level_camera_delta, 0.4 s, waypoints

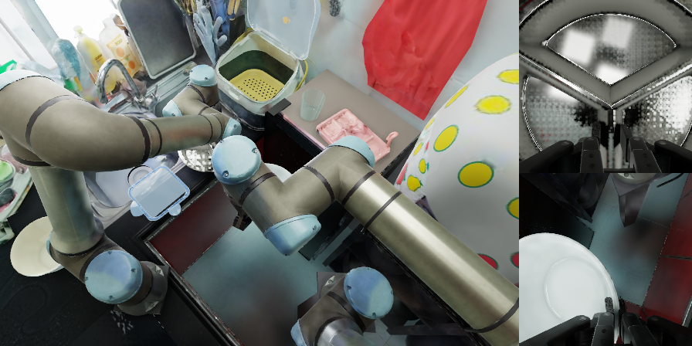R -8 689 270, 7 99 11, -44 13 -89, 6. L -157 928 659, 0 100 -1, -85 0 52, 24. Camera 970, 1 88 48, 100 -1 0

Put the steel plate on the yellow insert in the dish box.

R500500500500500500494 L514408522511504478476
